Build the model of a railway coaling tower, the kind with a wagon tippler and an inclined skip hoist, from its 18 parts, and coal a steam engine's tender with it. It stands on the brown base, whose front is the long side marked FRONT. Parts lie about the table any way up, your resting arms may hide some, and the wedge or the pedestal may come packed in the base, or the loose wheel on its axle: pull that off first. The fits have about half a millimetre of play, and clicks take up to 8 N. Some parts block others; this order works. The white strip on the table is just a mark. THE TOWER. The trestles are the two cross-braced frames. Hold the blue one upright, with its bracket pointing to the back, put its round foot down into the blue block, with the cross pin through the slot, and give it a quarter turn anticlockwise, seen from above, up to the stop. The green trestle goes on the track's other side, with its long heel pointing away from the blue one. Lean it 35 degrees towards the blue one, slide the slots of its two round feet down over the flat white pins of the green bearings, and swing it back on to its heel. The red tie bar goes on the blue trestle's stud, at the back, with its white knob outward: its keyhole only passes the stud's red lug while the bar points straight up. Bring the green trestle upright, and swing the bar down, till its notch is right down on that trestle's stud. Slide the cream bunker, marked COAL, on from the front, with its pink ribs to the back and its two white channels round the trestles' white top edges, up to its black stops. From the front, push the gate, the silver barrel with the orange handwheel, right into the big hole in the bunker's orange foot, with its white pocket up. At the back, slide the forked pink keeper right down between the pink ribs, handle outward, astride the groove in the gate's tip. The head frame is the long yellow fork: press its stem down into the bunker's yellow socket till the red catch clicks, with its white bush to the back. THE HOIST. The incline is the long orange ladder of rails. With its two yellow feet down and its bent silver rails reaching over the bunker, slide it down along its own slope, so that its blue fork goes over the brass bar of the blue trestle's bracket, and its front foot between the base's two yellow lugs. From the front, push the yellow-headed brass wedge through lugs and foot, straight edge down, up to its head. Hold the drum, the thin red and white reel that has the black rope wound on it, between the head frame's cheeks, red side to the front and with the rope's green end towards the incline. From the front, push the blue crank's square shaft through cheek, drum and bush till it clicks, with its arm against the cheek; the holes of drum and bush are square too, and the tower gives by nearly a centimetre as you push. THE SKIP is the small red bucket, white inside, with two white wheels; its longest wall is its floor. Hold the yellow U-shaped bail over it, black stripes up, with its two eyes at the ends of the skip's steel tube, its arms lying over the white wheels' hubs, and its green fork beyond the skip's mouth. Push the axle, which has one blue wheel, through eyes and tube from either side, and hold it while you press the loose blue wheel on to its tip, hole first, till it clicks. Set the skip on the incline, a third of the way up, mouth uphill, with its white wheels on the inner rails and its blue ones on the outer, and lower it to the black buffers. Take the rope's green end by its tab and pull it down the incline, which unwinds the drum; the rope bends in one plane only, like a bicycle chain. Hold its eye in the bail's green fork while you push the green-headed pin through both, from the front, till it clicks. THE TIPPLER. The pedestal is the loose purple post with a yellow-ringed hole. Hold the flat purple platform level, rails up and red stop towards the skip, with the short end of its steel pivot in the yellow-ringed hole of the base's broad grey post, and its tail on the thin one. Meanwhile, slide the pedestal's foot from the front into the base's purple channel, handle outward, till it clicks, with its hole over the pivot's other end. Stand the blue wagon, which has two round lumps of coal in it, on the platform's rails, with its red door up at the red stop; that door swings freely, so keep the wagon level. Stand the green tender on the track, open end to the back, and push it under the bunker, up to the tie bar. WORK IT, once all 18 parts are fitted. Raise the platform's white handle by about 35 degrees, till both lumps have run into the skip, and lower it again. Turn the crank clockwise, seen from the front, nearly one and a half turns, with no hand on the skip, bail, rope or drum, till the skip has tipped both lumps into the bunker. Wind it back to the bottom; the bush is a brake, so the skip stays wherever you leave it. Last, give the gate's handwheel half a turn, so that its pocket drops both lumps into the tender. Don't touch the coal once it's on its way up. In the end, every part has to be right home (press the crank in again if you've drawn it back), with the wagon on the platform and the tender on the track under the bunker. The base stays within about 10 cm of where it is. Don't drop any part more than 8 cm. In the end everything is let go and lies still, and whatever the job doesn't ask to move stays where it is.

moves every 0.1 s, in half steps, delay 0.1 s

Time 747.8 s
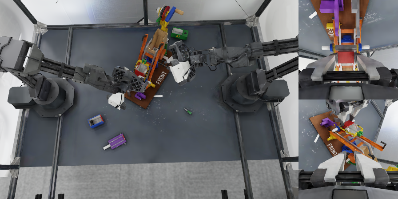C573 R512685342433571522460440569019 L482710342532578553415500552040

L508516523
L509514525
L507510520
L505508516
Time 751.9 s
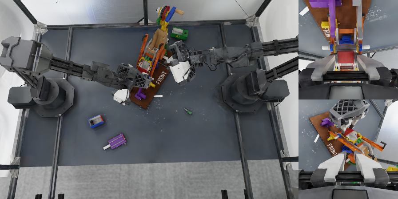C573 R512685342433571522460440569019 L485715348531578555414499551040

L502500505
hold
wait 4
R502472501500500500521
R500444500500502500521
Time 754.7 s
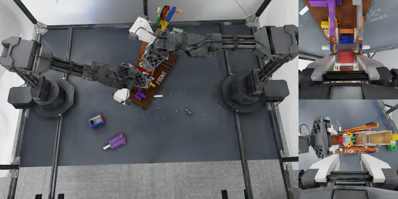C573 R496677349471589535557487581039 L486715348532577555414499551040

R486496517492544502500
R487494516494544503500
R489496515494544503500
R489496515494544503500
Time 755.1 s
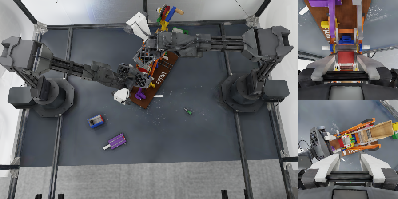C573 R493678351481591536577491563039 L486715348532577555414499551040

R491496516495544504500
R491498516496544503500
R491496516498544503500
R493498512498544503500
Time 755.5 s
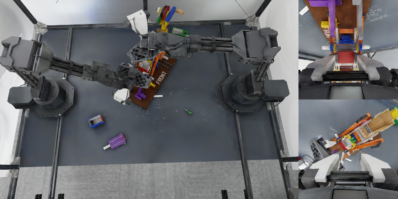C573 R491680352490592537591494540039 L486715348532577555414499551040

R495498513498546503500
R495498513500546504500
R498498512501544503500
R498498512503544504500
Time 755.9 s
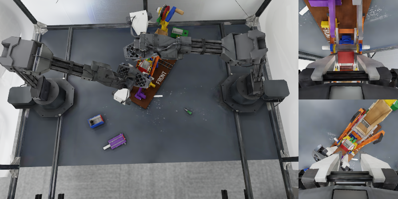C573 R490682352499593537599496514039 L486715348532577555414499551040

R499498513503544504500
R499498513503546504500
R500498512503546502500
R501498510505546503500
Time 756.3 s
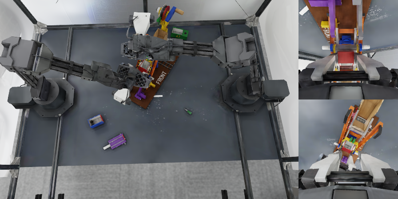C573 R489685353508592537599496486039 L486715348532577555414499551040

R504500509505544503500
R504498509507544504500
R506502510507544504500
R506504510508544502500
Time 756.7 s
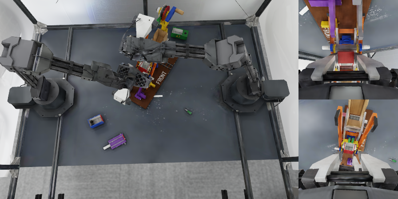C573 R488687353516592537593498464039 L486715348532577555414499551040

R508506514506530501500
R509504517503514502500
R510502515503506502500
R510502515
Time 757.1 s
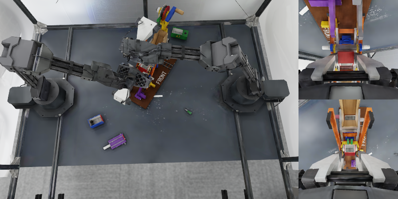C573 R489692354522591536587499450039 L486715348532577555414499551040

R513498514
R514492512
R514486512
R510476510502504505500
